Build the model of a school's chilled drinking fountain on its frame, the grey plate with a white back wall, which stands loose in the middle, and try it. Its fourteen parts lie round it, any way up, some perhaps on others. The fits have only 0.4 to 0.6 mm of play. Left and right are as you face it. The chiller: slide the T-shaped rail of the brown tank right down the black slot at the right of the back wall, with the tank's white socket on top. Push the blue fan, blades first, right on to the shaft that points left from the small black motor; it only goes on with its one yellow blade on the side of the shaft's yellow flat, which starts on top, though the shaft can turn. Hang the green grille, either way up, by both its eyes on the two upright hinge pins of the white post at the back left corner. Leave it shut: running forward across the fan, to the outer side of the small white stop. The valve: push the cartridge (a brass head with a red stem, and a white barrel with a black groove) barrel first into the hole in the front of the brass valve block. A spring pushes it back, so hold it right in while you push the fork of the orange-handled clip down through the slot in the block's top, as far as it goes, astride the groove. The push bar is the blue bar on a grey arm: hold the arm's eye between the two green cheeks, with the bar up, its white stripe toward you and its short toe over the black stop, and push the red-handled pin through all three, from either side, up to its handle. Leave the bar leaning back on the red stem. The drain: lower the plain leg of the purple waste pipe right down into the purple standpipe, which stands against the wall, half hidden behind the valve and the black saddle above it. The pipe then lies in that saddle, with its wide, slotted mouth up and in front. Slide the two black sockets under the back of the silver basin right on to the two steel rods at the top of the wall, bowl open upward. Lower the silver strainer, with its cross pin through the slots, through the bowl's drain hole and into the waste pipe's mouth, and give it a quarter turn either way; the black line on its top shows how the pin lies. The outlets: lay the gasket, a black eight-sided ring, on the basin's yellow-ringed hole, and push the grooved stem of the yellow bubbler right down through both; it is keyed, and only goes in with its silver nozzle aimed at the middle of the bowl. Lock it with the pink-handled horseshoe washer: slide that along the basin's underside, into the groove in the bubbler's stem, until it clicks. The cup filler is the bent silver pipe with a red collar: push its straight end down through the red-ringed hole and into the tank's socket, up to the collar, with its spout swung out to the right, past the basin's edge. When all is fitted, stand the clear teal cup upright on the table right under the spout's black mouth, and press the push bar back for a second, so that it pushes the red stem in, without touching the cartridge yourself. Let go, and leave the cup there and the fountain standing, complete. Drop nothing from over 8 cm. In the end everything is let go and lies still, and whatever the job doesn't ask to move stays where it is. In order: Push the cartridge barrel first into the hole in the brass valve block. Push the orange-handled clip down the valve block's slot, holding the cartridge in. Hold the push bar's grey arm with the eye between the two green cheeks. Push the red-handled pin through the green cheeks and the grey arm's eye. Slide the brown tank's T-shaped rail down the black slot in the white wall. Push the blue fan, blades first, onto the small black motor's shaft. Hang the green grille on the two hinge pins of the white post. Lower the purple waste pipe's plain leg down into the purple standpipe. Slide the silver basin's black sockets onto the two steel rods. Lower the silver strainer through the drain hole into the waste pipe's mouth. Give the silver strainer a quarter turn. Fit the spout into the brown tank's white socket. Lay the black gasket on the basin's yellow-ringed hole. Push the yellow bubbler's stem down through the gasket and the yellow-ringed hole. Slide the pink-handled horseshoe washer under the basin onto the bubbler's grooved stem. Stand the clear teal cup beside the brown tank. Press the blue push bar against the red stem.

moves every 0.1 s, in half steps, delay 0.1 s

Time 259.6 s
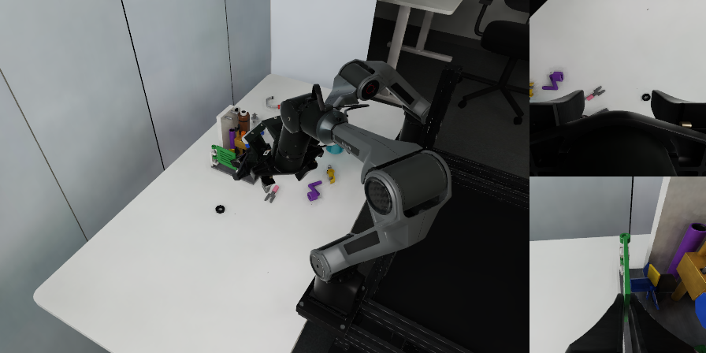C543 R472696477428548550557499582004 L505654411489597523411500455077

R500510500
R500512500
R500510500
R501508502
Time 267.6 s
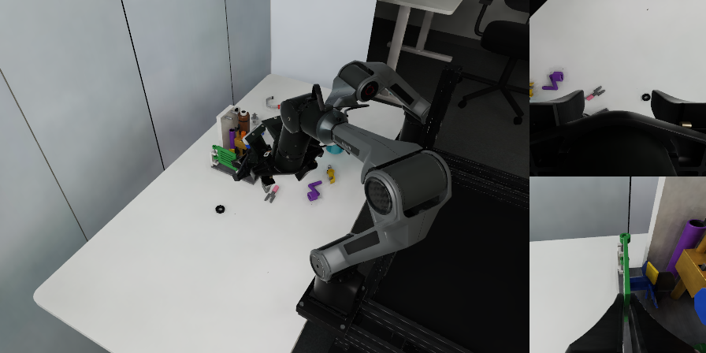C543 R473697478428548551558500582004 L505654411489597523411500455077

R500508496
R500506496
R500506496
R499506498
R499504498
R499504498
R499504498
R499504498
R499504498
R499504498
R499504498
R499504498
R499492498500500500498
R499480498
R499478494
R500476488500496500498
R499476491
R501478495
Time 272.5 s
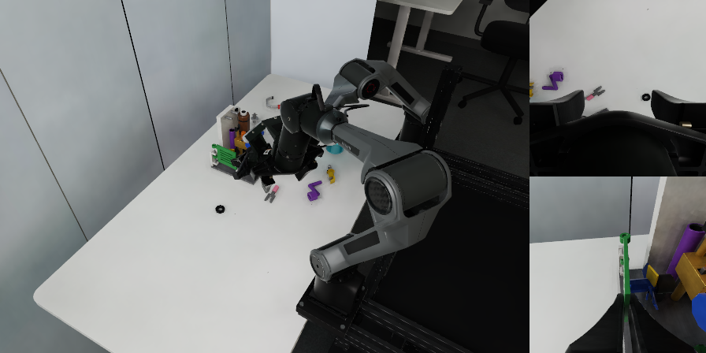C543 R473695478428548550557501582004 L505654411489597523411500455077

R501510495
R500510493
R499510494
R497508495
R495508496
R494506497
R494506497
R495506499
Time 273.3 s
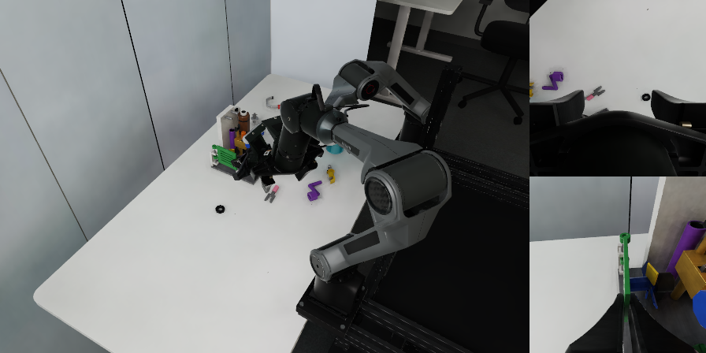C543 R473696478428548550557500582004 L505654411489597523411500455077

R497506499
R497506499
R499506498
R501506497
R501506497
R502508496
R501508495
R501508495
R500512496
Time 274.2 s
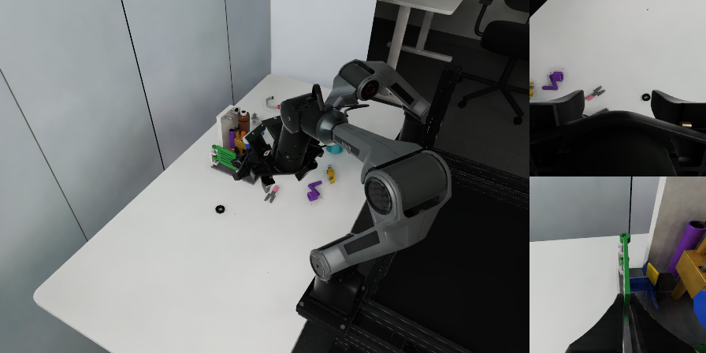C543 R473696478428548550557500582004 L505654411489597523411500455077

R498514497
R499514498
R498512497
R498510497
R498512497
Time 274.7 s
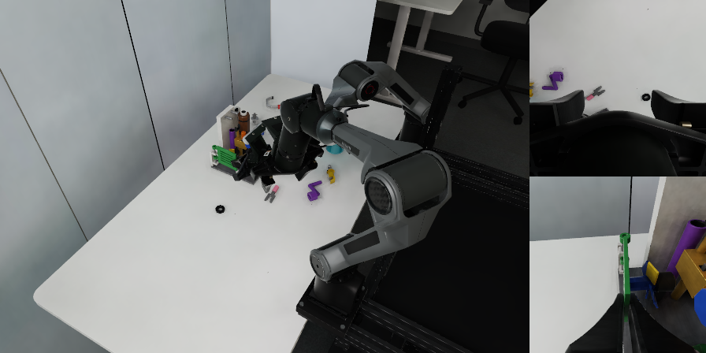C543 R473697478428548550557500582004 L505654411489597523411500455077

R498512497
R498510497
R498510497
R498510497
R500508496
R500508496
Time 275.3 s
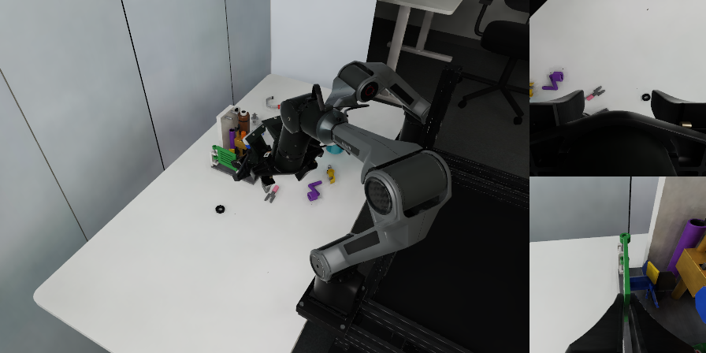C543 R473697478428547551557500582004 L505654411489597523411500455077

R500508496
R500508496
R500506496
R498506497
R499506498
R499504498
R499504498
R499504498
R499504498
R499504498
R499504498
R499504498
R499504498
R499504498
R499492498
R499480498500500500498
R500476493499498498498
R501474490498496497498
R501474495
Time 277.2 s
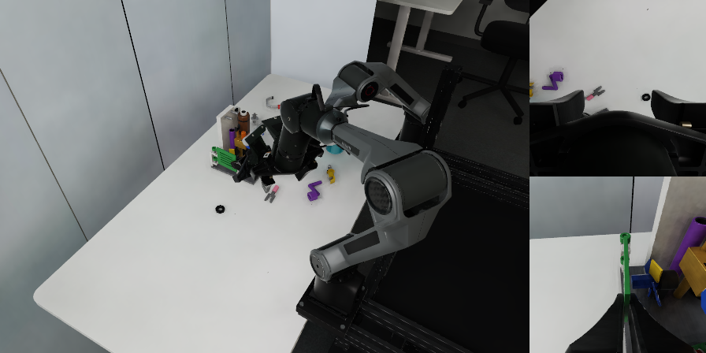C543 R473697477428549549556500583004 L505654411489597523411500455077

R501474497
R501478502
R500482507499504503498
R500484507
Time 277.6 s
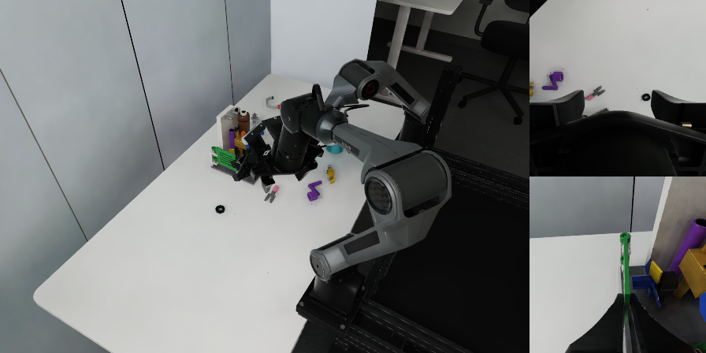C543 R472696477428550548556500583004 L505654411489597523411500455077

R501486509
R502486508
R502486508
R501488506
R501486506
R501488506
R501488506
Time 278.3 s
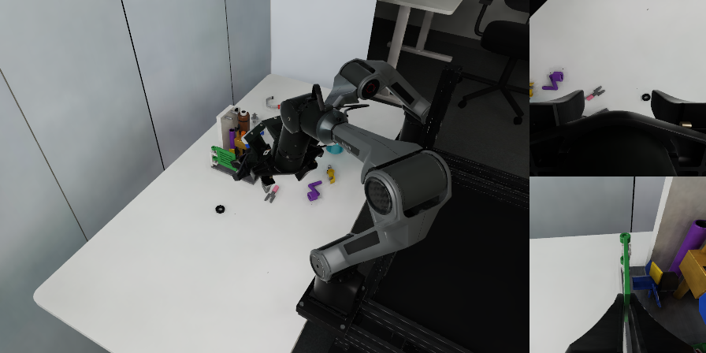C543 R472696477428550548556500583004 L505654411489597523411500455077

R501492506
R501494506
R501498506
R502498503
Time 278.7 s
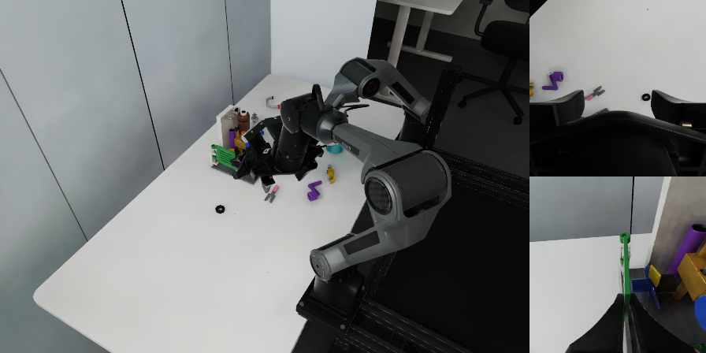C543 R472695477428550549556501583004 L505654411489597523411500455077

hold
hold
hold
hold
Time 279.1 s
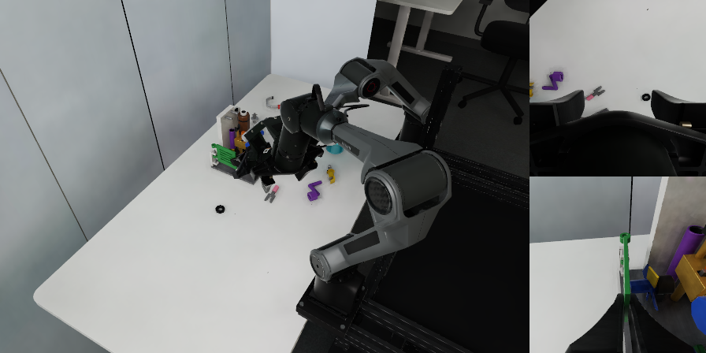C543 R472695477428549549557501582004 L505654411489597523411500455077

R500504500
R500506500
R499510498
R501512497
R502512499
R500512500
R500512500
R501514502
R503512501
R503512498
R504512495
R503512494
R501512495
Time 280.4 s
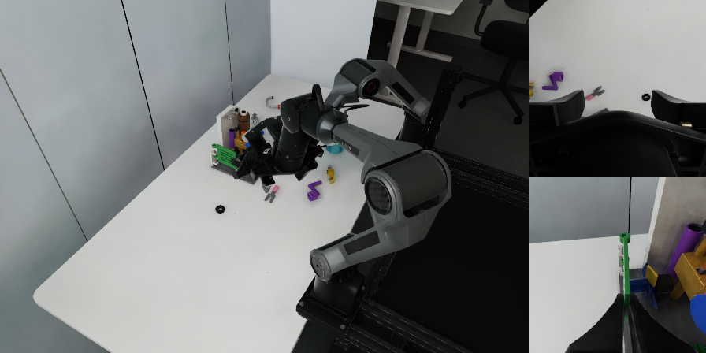C543 R473695478429549550558501582004 L505654411489597523411500455077

R500512493
R498512492
R495510491
R494510494
R493508495
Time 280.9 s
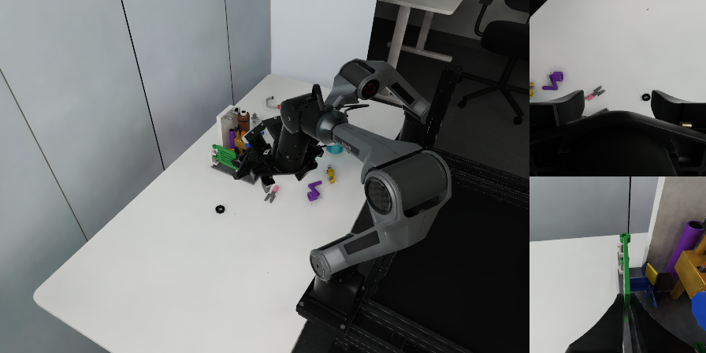C543 R473696478429549550558500582004 L505654411489597523411500455077

R495508499
R496508500
R496506500
R497506499
R500508500
R502508499
R503508498
R504508495
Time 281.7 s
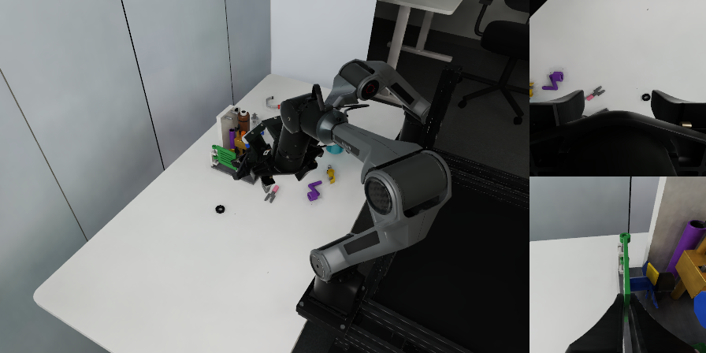C543 R473696478429549550558500582004 L505654411489597523411500455077

R501506495
R499506494
R498510497
R496514498
R498514497
R498512497
R497512495
R497512495
R498512497
R498512497
R498512497
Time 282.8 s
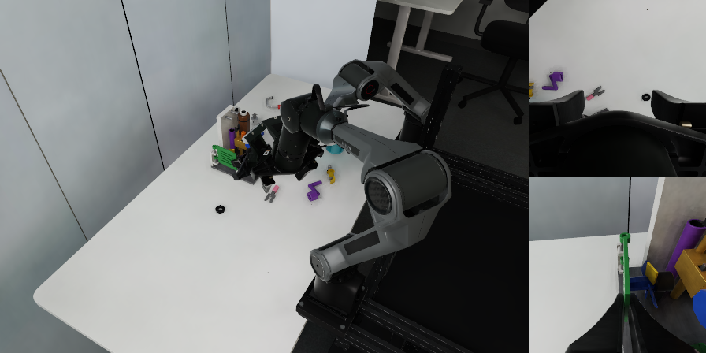C543 R473696478429549550558500582004 L505654411489597523411500455077

R498510497
R498510497
R499508494
R499508494
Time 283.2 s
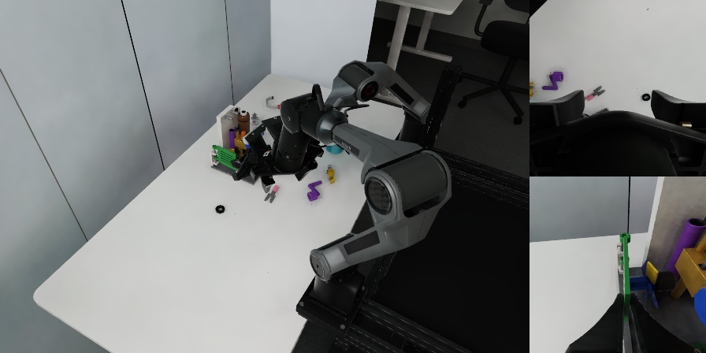C543 R473697478428548551558501581004 L505654411489597523411500455077

R499508494
R499508494
R500506496
R501506497
R501504497
R499504498
R501504497
R501504497
R499504498
R499504498
R499504498
R499504498
R499504498
R499504498
R499492498
R499478498501500502498
R500476493500498500498
R501474490500496500498
R502474496
R502472499
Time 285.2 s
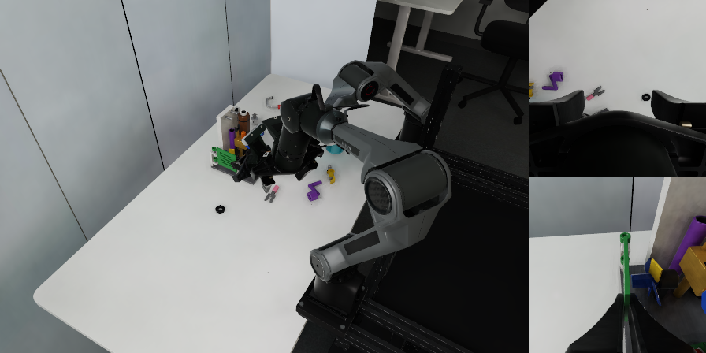C543 R473697477428550549556499583004 L505654411489597523411500455077

R500474504
R501478509
R501476509
R500474507501504506498
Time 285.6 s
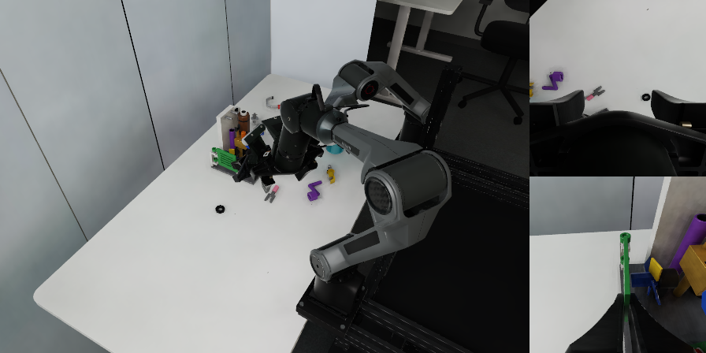C543 R473698477429551548556499583004 L505654411489597523411500455077

R499472505501504506498
R499472505501504506498
R499472505501504506498
R499472505501504506498
R499474505500504504498
R499478505
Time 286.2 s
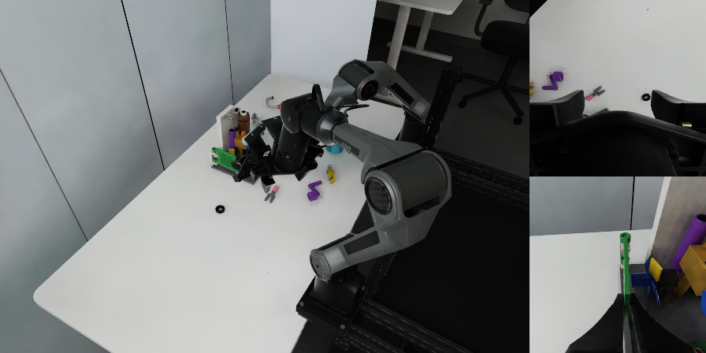C543 R473697477428550548556500583004 L505654411489597523411500455077

R500482504
R501490506
R503496505
R503498505
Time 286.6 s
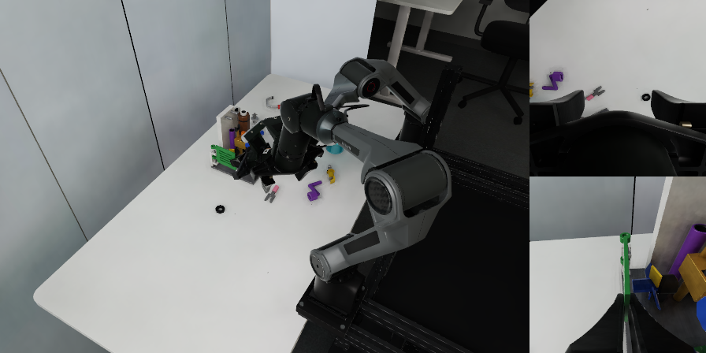C543 R472695477428550548556501583004 L505654411489597523411500455077

R503498505
hold
hold
hold
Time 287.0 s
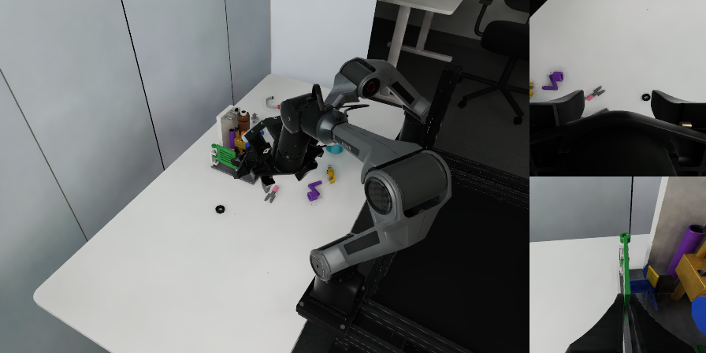C543 R473695478428549549557500582004 L505654411489597523411500455077

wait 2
R499502498
R500504496
R500508496
R500512496
R499512498
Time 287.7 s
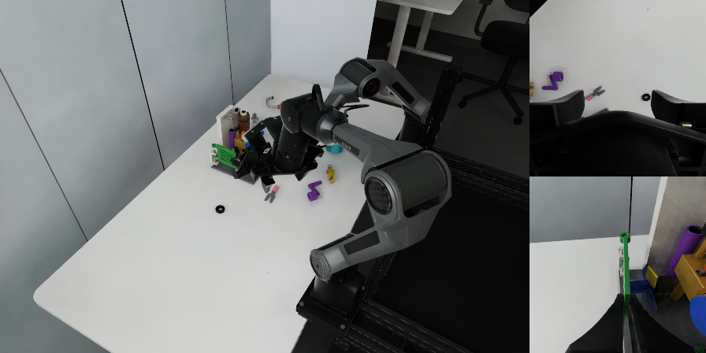C543 R473695478428549550557500582004 L505654411489597523411500455077

R499512498
R500512500
R500512500
R502512499
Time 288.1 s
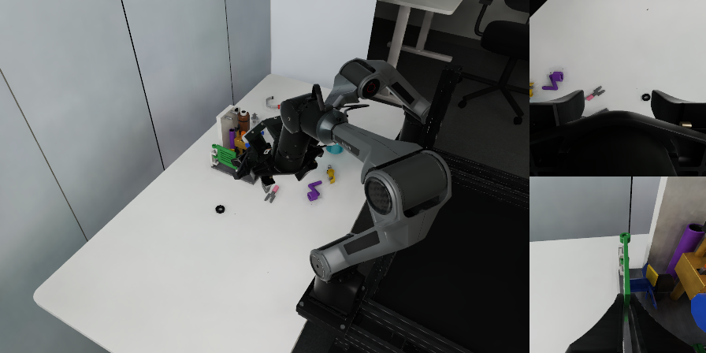C543 R473695478428549550557500582004 L505654411489597523411500455077

R503510498
R502510496
R503512494
R500512493
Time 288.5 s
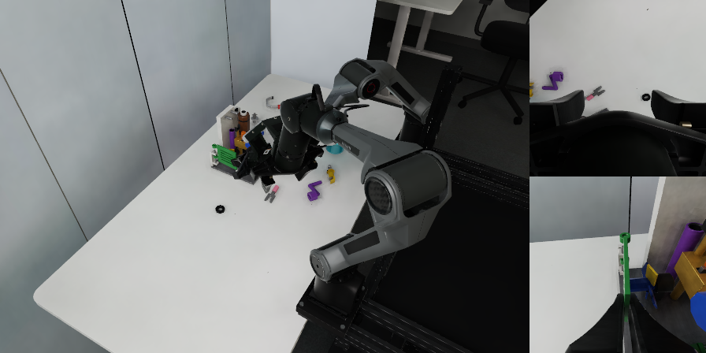C543 R473695477428549550557501582004 L505654411489597523411500455077

R499512494
R495512496
R494508497
R493508500
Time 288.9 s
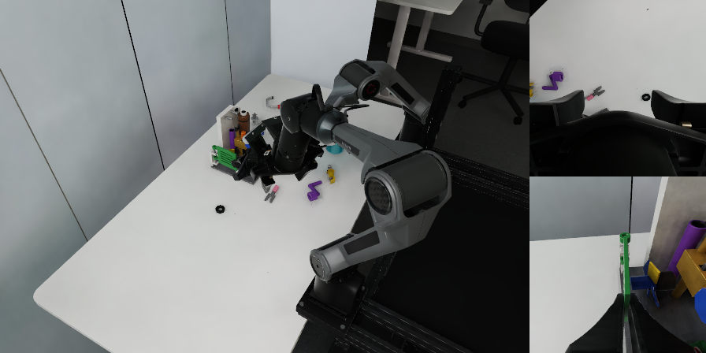C543 R473696477428549550557500582004 L505654411489597523411500455077

R494508501
R496510505
R498512508
R500512507
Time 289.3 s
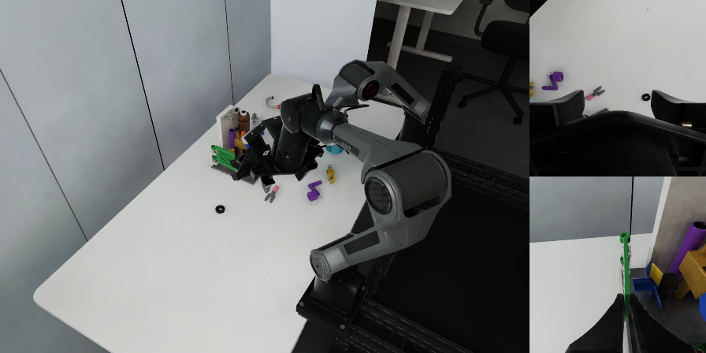C543 R472696477428549549557501582004 L505654411489597523411500455077

R500510507
R502512508
R504512507
R507512505
R506512503
R503510501
R499508498
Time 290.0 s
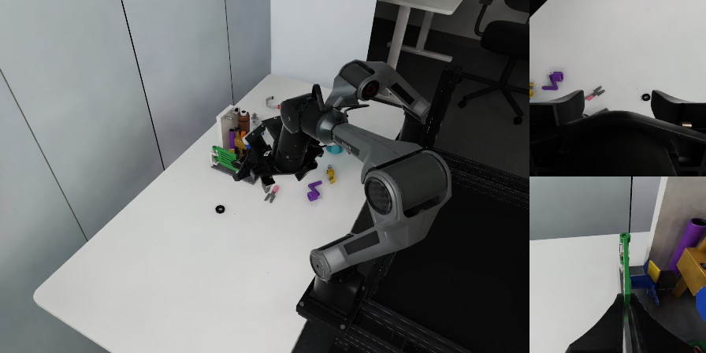C543 R473696477428549550557500582004 L505654411489597523411500455077

R498512501
R497514502
R497514502
R497512502
R496510500
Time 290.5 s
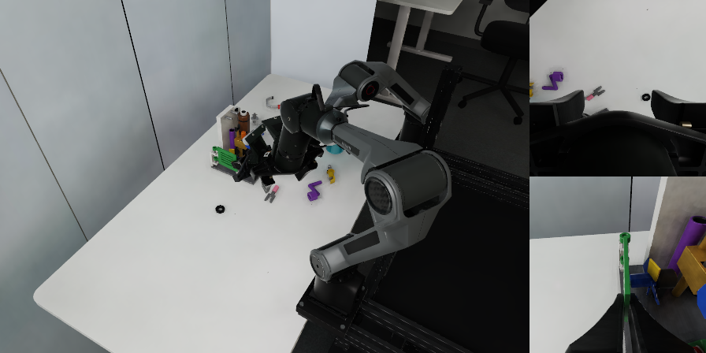C543 R473697477429549550557500582004 L505654411489597523411500455077

R496508500
R497506499
R497504499
R499504498
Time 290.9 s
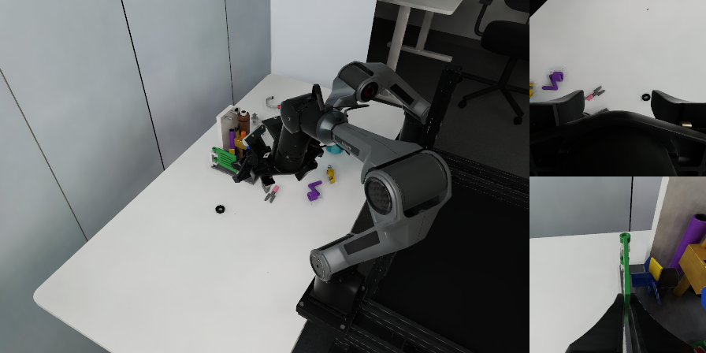C543 R473698477428549550557500582004 L505654411489597523411500455077

hold
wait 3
R498506501
R498512501
R498512501
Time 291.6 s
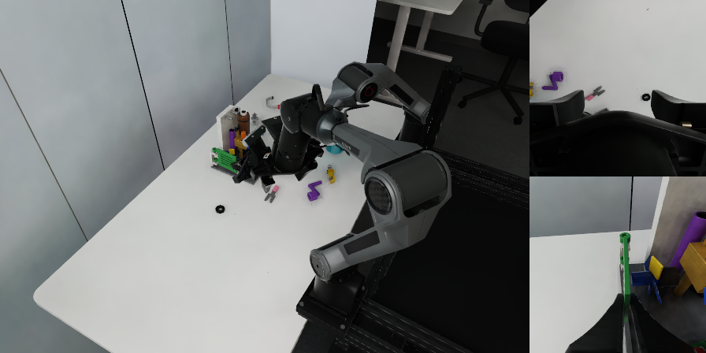C543 R473698477428549550557500582004 L505654411489597523411500455077

R498508501
R503512501
R505516501501500497497
R506518503500500496497
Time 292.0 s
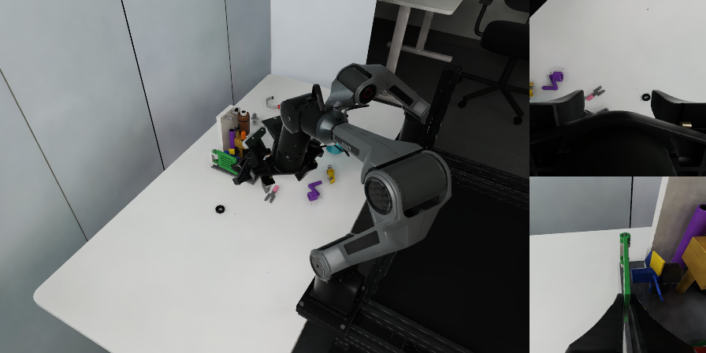C543 R473700477428549549557501582004 L505654411489597523411500455077

R508520502500498493497
R508520502500498493497
R508520502501498495497
R503510501501498497497
R500498500502498499497
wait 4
R501500502500496500497
R500498504501494502497
R501498506498492501497
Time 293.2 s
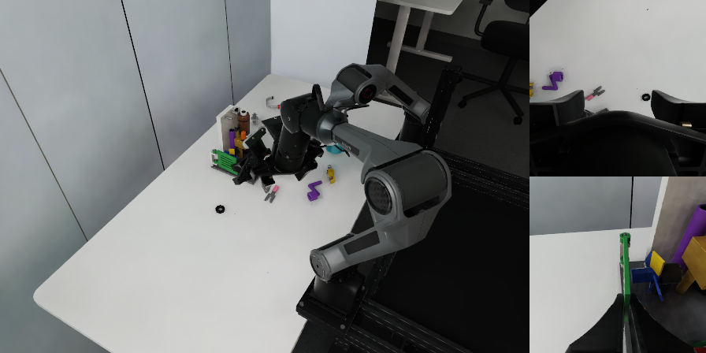C543 R473700477428549549556500583004 L505654411489597523411500455077

R501498506498490501497
R501498506498490501497
R502498508498488501497
R502498508498488501497
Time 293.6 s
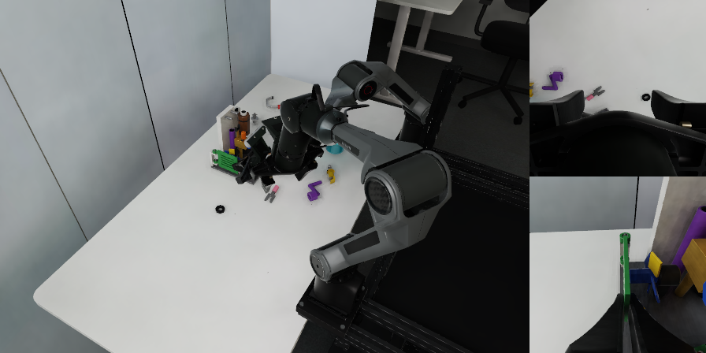C543 R473700478425548545551500586004 L505654411489597523411500455077

R502498508498488501497
R501498506500492500497
R500498504
R500498504502498499514
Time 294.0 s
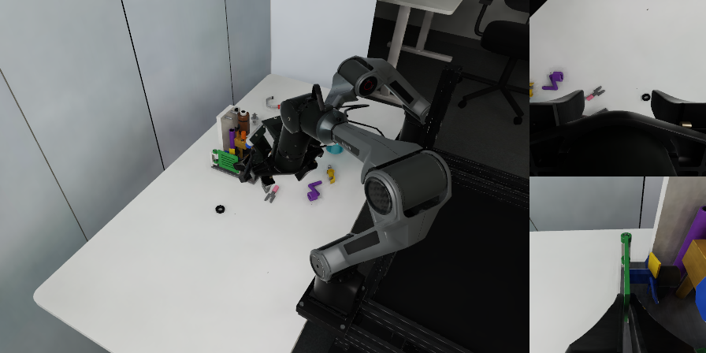C543 R474700478422549540547502588004 L505654411489597523411500455077

R499498505502498499510
R500498504502500499506
R503498505
R504498502
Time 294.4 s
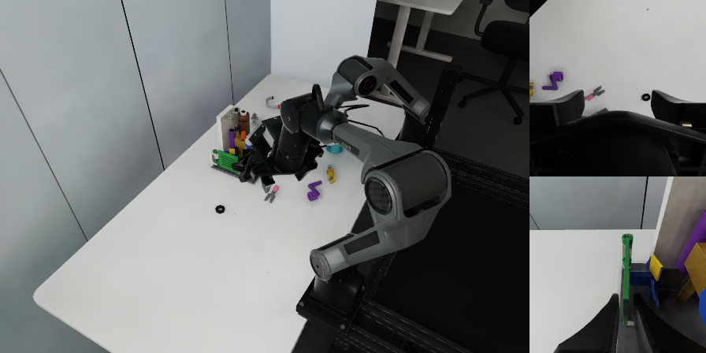C543 R473700479422549539545501589014 L505654411489597523411500455077

R504498502
hold
hold
hold
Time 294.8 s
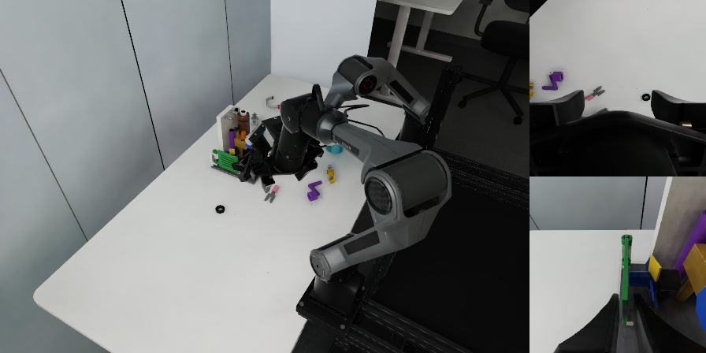C543 R473700479422549539546501589014 L505654411489597523411500455077

hold
hold
hold
R512490493
R524482486
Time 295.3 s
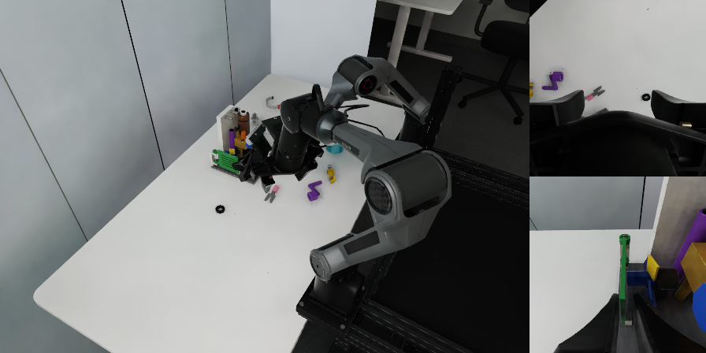C543 R474700479423549540546501589014 L505654411489597523411500455077

R538476478
R544474472
R541476467496496500500
R533478462491492501500
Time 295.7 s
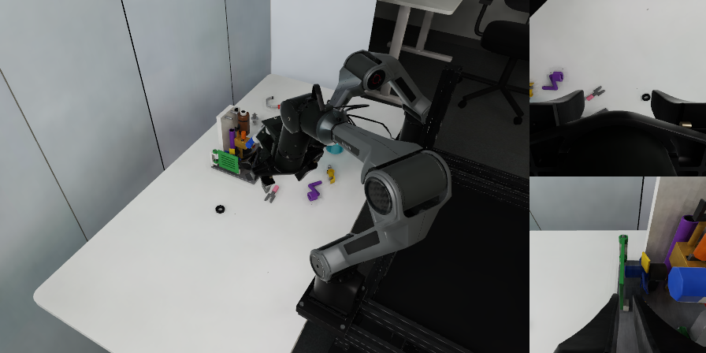C543 R479696477422549540546500589014 L505654411489597523411500455077

R522482459487484498500
R515486454485480497500
R509492448484472496500
R507494445481468495500
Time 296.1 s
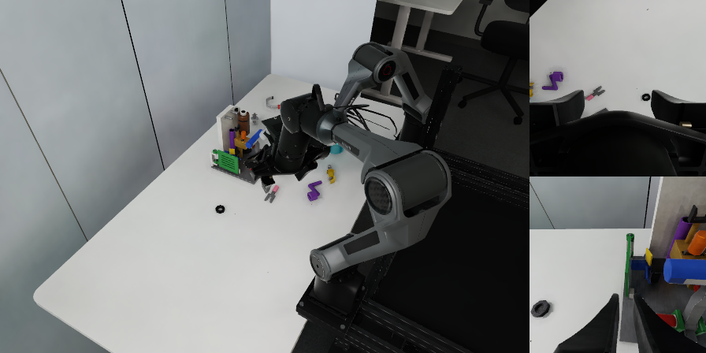C543 R483692472420551533541504591014 L505654411489597523411500455077

R509496444481464491500
R512496445480464489500
R517498453482464485500
R522500455485462483500
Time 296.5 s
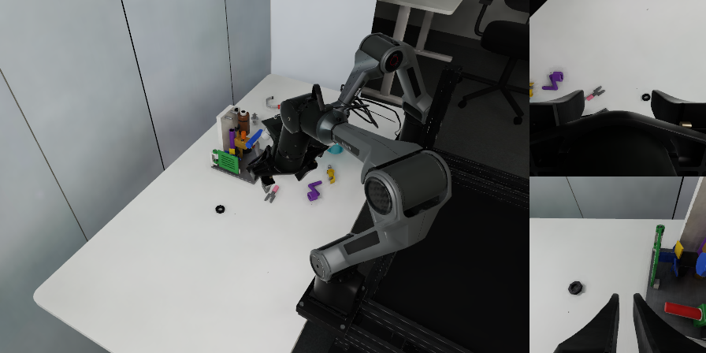C543 R485690464419557512524513596014 L505654411489597523411500455077

R531506459487462478500
R540508461489462474500
R550512466495462471507
R557514471500460468507
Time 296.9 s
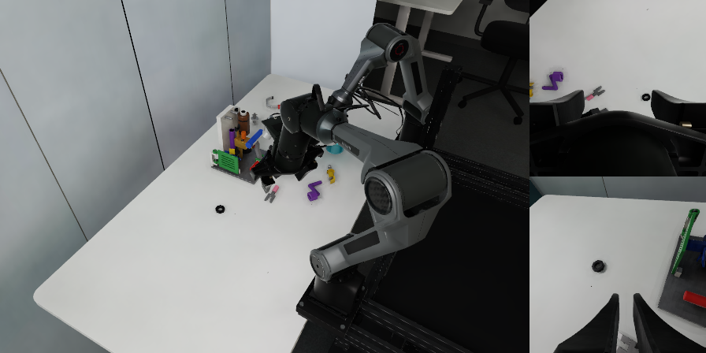C543 R490689458425565492506518598015 L505654411489597523411500455077

R568518481504460463506
R575520489509462460500
R583522500515464459500
R588522509521464457500
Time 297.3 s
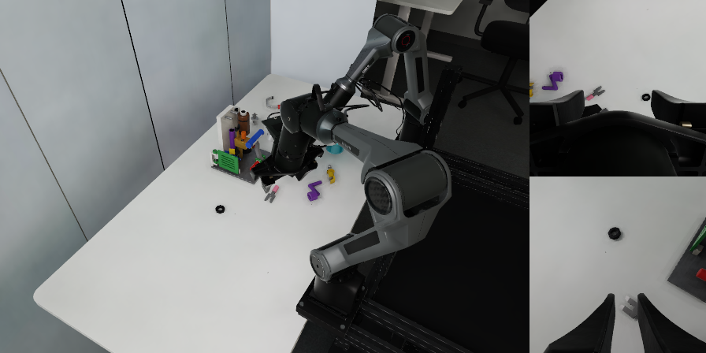C543 R500690454441578479488517598022 L505654411489597523411500455077

R597526524528466453505
R605528536533468450505
R608530546535472449500
R609532552535476449500
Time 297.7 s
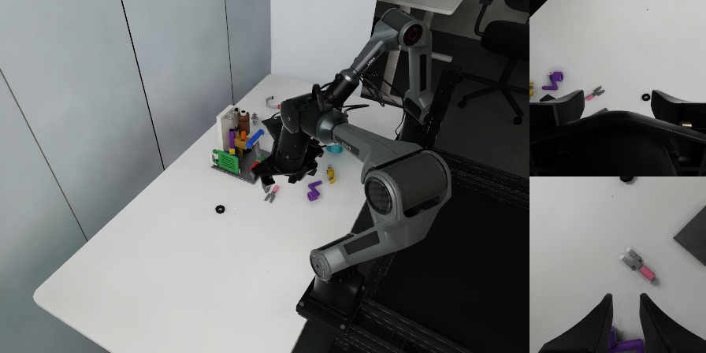C543 R515694458466592482471508595026 L505654411489597523411500455077

R601530550532482451500
R593530548528486456500
R573528538522490466500
R557528529517492474500
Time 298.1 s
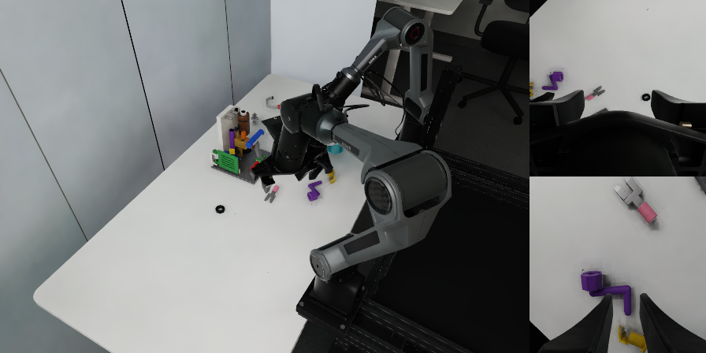C543 R530697465490599494462502593027 L505654411489597523411500455077

R536522518510496482500
R525518511507498489500
R517512506505498493500
R515510505505500493500
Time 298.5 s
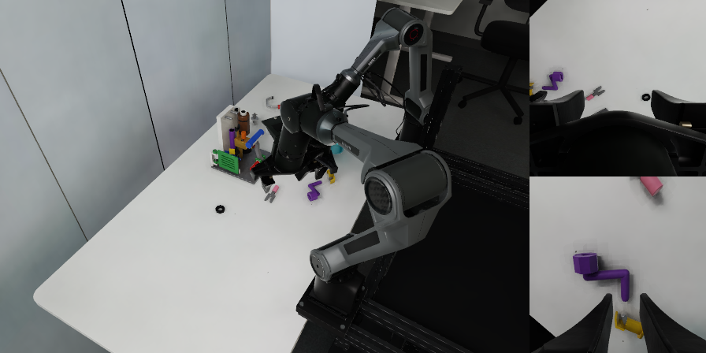C543 R534699467496600498461500592027 L505654411489597523411500455077

R512510505505498493500
R512508505505500493500
R509506504504500495500
R504502502
